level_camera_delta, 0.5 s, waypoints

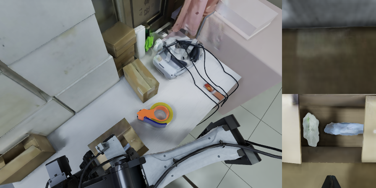R -60 567 6, -17 95 24, 77 -2 64, 0. L -144 694 -1, 56 70 44, -62 0 79, 95. Camera 750, 0 91 41, 100 0 0

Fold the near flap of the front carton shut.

R533524463494502497500 L499502498499500501493
